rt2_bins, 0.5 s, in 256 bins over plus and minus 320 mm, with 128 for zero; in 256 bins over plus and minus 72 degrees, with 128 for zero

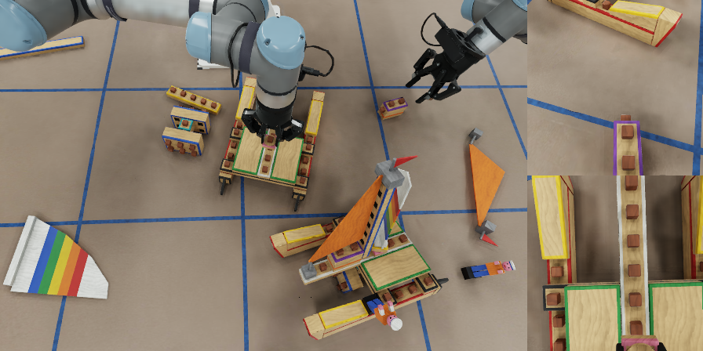R 447 61 118, 0 0 -100, 29 96 0, 31. L 290 469 84, 13 -48 -87, -96 -27 0, 54. Camera 851 -9 816, -41 6 -91, 5 100 5

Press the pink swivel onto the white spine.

0 128 128 126 128 128 128 255 128 128 128 128 128 128 98
